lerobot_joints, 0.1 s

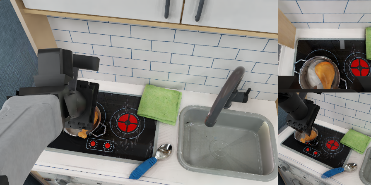R joints 12 95 57 -19 5 10, 363 68 125, 54 2 -84, 1 -100 -2, 34. Camera 95 -108 679, 55 8 -83, 15 -99 0
{"j1.pos": 11.8, "j2.pos": 95.3, "j3.pos": 57.0, "j4.pos": -19.0, "j5.pos": 5.2, "j6.pos": 10.4, "grip.pos": 46}

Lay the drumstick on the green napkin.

{"j1.pos": 11.9, "j2.pos": 97.4, "j3.pos": 57.2, "j4.pos": -19.4, "j5.pos": 5.3, "j6.pos": 10.4, "grip.pos": 46}
